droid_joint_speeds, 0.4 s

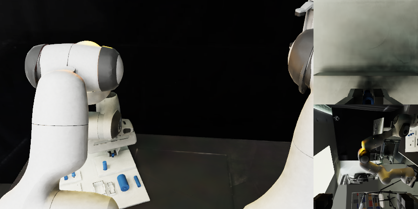R joints 7 6 -44 -95 67 32 17, 401 -310 615, -40 91 -10, 4 -10 -99, 78. L joints -2 32 1 -127 -2 159 24, 542 247 38, 0 0 -100, 37 -93 0, 12. Camera -387 31 880, 84 3 -54, 4 -100 0

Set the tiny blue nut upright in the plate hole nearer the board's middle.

[0.00, 0.00, 0.00, 0.00, 0.00, 0.00, 0.00, 0.00, 0.00, -0.06, 0.00, -0.03, 0.00, -0.03, 0.00, 0.96]
